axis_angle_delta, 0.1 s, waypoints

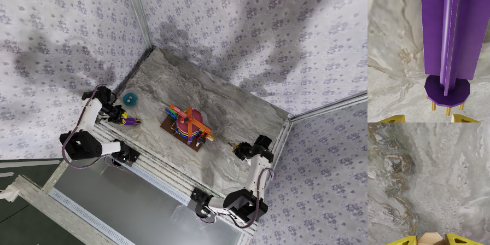R 359 -306 67, 7 24 -97, -97 23 -1, 15. L 169 380 102, -3 -33 -94, 88 45 -19, 26. Camera 168 -44 942, 20 11 -97, 50 -87 0

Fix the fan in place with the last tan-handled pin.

right position: 0.0 0.0 0.1; rotation: 0.98 -0.13 0.12 0.2; gripper: 0.0
left position: 1.4 -0.1 -2.6; rotation: 0.64 -0.76 -0.13 4.8; gripper: 2.7
